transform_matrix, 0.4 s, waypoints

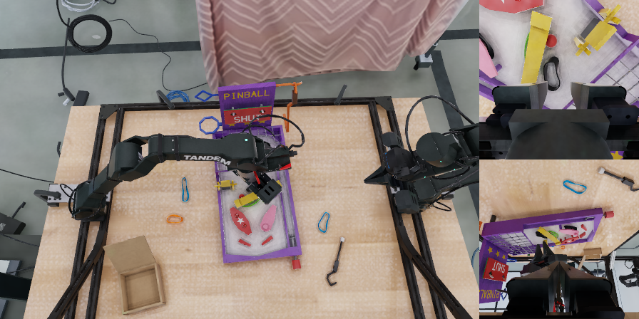R -7 -285 221, 0 72 -69, -100 1 1, 0. L 64 -6 81, 18 -9 -98, 74 67 7, 31. Camera -312 22 997, 43 1 -90, -2 -100 -2
right matrix: -0.012 -1.000 0.002 -0.007 -0.693 0.010 0.720 -0.285 -0.720 0.008 -0.693 0.221; gripper: 0.000
left matrix: -0.651 0.739 0.175 0.064 0.736 0.671 -0.094 -0.006 -0.187 0.068 -0.980 0.081; gripper: 0.031

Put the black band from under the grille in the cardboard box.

right matrix: -0.012 -1.000 0.002 -0.007 -0.693 0.010 0.721 -0.285 -0.721 0.008 -0.693 0.221
left matrix: -0.589 0.790 0.168 0.070 0.787 0.609 -0.100 -0.010 -0.182 0.073 -0.981 0.047; gripper: 0.019
